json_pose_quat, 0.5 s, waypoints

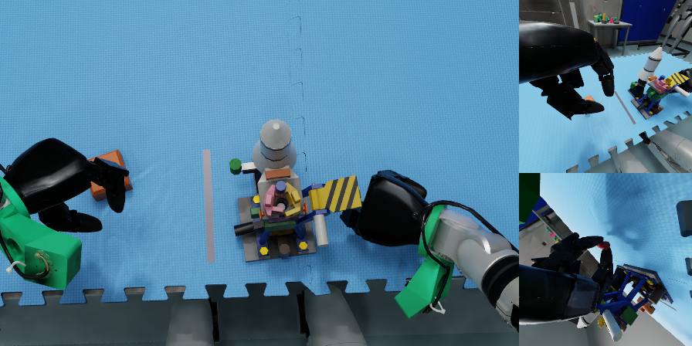R 319 -155 45, 48 -6 -88, 11 99 -1, 13, tips -2 73 132, -2 93 130, -43 38 56. L 299 200 188, -19 -32 -93, -61 78 -15, 20, tips 11 -73 132, 10 -97 132, -37 -38 67. Camera 79 29 1040, 29 -2 -96, -7 -100 0
{"right": {"position": [0.319, -0.155, 0.045], "rotation": [0.247, 0.052, 0.967, -0.016], "gripper": 0.013, "thumb": [-0.002, 0.073, 0.132], "index": [-0.002, 0.093, 0.130], "middle": [-0.043, 0.038, 0.056]}, "left": {"position": [0.299, 0.200, 0.188], "rotation": [0.141, 0.307, -0.933, 0.127], "gripper": 0.020, "thumb": [0.011, -0.073, 0.132], "index": [0.010, -0.097, 0.132], "middle": [-0.037, -0.038, 0.067]}}

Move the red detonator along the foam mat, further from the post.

{"right": {"position": [0.292, -0.165, 0.043], "rotation": [0.251, 0.099, 0.963, -0.025], "gripper": 0.000, "thumb": [-0.002, 0.072, 0.132]}, "left": {"position": [0.300, 0.201, 0.190], "rotation": [0.140, 0.311, -0.931, 0.130], "gripper": 0.026, "thumb": [0.011, -0.074, 0.131], "index": [0.010, -0.096, 0.132]}}
